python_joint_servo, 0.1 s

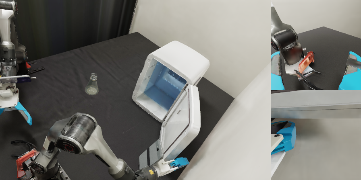R joints -68 107 -58 -71 -51 99, 498 -575 144, 97 -3 -25, 25 -12 96, 0. L joints -30 91 -27 -2 -47 143, -100 -151 140, -20 -96 -18, -97 23 -12, 133. Camera -32 -649 851, 52 51 -69, 82 -50 26
right.servo_j([-1.180, 1.872, -1.017, -1.246, -0.886, 1.729])
right.gripper.move(0.000)
left.servo_j([-0.523, 1.580, -0.480, -0.026, -0.826, 2.494])
left.gripper.move(0.133)

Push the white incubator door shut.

right.servo_j([-1.177, 1.878, -1.031, -1.251, -0.888, 1.720])
